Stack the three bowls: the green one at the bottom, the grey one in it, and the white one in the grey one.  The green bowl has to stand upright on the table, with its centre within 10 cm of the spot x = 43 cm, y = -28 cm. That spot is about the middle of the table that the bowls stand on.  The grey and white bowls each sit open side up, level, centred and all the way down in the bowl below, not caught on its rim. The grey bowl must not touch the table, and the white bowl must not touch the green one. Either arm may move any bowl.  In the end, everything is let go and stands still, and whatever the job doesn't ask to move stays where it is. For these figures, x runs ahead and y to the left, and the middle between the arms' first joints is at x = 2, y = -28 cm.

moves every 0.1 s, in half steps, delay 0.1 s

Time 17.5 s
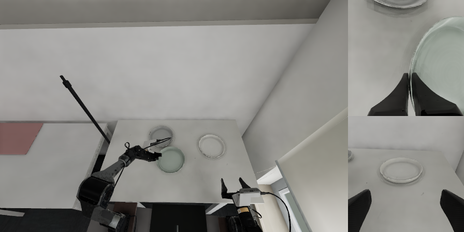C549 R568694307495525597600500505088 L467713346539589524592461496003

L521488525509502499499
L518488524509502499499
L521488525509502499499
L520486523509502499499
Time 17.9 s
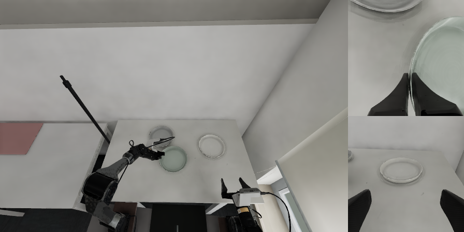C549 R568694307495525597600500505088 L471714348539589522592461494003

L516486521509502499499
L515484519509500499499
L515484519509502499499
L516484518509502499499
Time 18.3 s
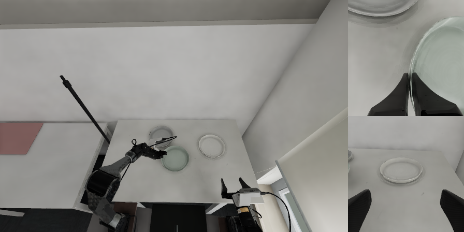C549 R568694307495525597600500505088 L473715350540589522592461492003

L511484517509502499499
L507484515509500499499
L503482512509500499499
L502480511509498499499
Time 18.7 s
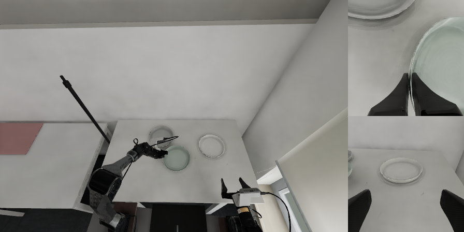C549 R568694307495525597600500505088 L475716350540589521592461491003

L500480512509498499499
L500480512509498499499
L501480513509500499499
L501480513509500499499
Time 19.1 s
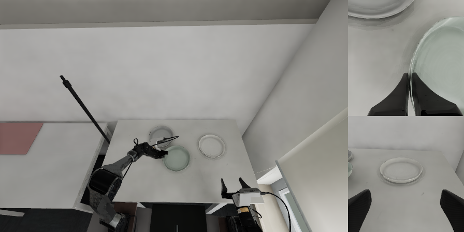C549 R568694307495525597600500505088 L475716350540589521592461491003

L500480512509500499499
L499480510509498499499
L499480510509498499499
L499480510509498499499
L499480510509500499499
L499480510509500499499
L499480510509500499499
L499480510509498499499
L499480510509498499499
L499482510509498499499
L499480510509500499499
L499480510509500499499
L499482510509498499499
L499482510509498499499
L499480510509498499499
L499482510509498499499
L499480510509498499499
L499480510509500499499
L499482510509500499499
L499482510509498499499
L499480510509498499499
L499480510509498499499
L499480510509498499498
L499482510509500499499
L499482510509500499499
L499480510509498499499
L499482510509498499499
L499482510509498499499
L499480510509498499498
L499480510509498499499
L500496519513498501499
L500510526515498502499
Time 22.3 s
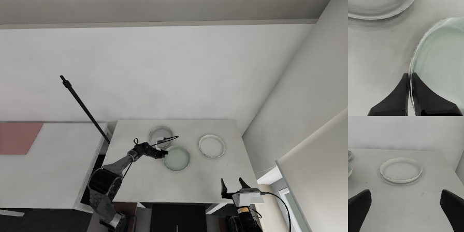C549 R568694307495525597600500505088 L475716351540589522592461491003

L500518526515498502498
L499526520513498501499
L499518513509498499499
L499508510509498499498
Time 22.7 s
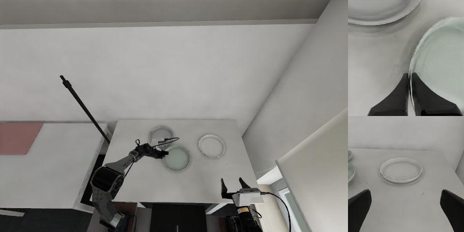C549 R568694307495525597600500505088 L475720353539589525592462489003

L499500510509498499498
L498498511507498500498
L499498510507498500498
L498500508507498500498
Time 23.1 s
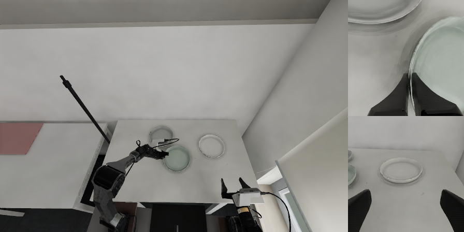C549 R568694307495525597600500505088 L476722353539588525592462489003

L498496508507498500498
L498494508507498500498
L497492507504498500518
L497490507504498500518
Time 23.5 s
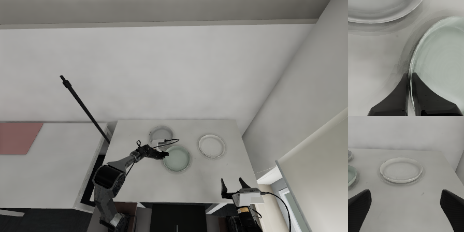C549 R568694307495525597600500505088 L476723353540588526592462488005

L497490507506498501512
L497492507
L497490507
L497490507506500501500
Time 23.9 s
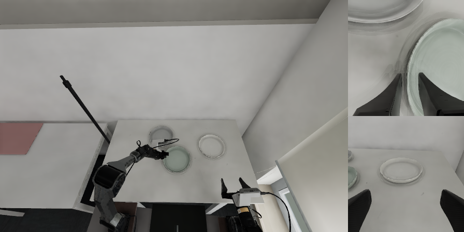C549 R568694307495525597600500505088 L476723353540588526592462490019

L493470507506500501500
L487448509506500501500
L476432515506494501500
L468426520503490501500
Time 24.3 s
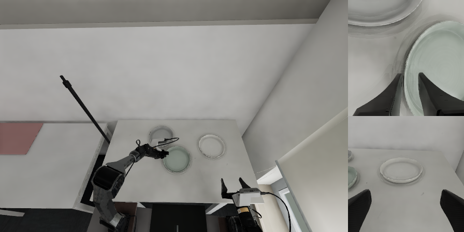C549 R568694307495525597600500505088 L476721353540588526592462490019

L451436538501486502500
L440446550498484501500
L447460543501486502500
L445474547498486501500
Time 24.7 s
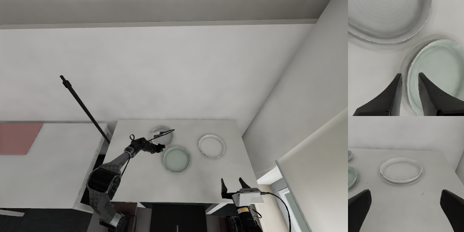C549 R568694307495525597600500505088 L469710360538588528592461497019

L440488555498484501500
L441490557498486501500
L436494560498484501500
L436496563498484501500
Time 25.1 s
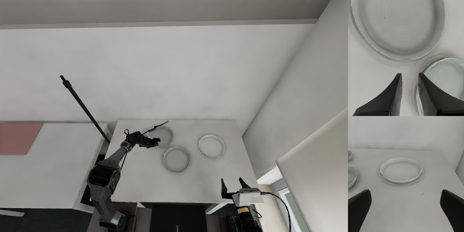C549 R568694307495525597600500505088 L461708368537589528592460506019

L440498558498484501500
L442500554498484501500
L446500549499486503500
L453498545501488502500
